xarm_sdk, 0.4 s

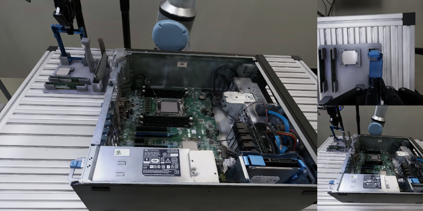R 52 -399 145, 1 0 -100, -100 6 -1, 9. Camera 757 -111 482, -69 6 -72, 3 100 5
arm.set_servo_cartesian([51.7, -399.4, 144.7, -179.2, -0.1, -93.5])
arm.set_gripper_position(90)

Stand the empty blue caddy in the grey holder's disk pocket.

arm.set_servo_cartesian([51.7, -399.5, 139.2, -179.2, 0.0, -93.4])
arm.set_gripper_position(0)
